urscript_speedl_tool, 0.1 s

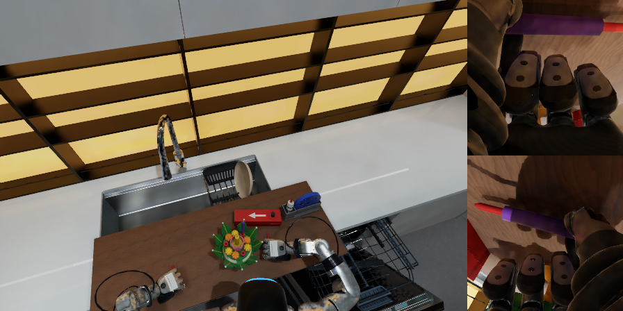R 138 1010 303, -10 99 6, 99 9 4, 10, tips 15 -94 140, 11 -114 138, 12 -90 92, 28 -90 92, 44 -95 87. L -222 1010 181, -6 100 6, 86 2 50, 11, tips -5 101 132, -7 123 131, 0 97 84, 14 99 85, 28 102 82. Camera 1038, -1 78 63, 100 1 0

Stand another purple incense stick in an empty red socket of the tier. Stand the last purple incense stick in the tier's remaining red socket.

speedl(in_tool([-0.002, 0.005, -0.029, 0.00, 0.00, 0.00]), a=5) # right
rq_move(255) # right
set_thumb([0.000, 0.000, 0.000]) # right
set_index([0.000, 0.000, 0.000]) # right
set_middle([0.000, 0.000, 0.000]) # right
set_ring([0.000, 0.000, 0.000]) # right
set_little([0.000, 0.000, 0.000]) # right
speedl(in_tool([0.006, 0.000, -0.030, 0.00, 0.00, 0.00]), a=5) # left
rq_move(255) # left
set_thumb([0.000, 0.000, 0.000]) # left
set_index([0.000, 0.000, 0.000]) # left
set_middle([0.000, 0.000, 0.000]) # left
set_ring([0.000, 0.000, 0.000]) # left
set_little([0.000, 0.000, 0.000]) # left
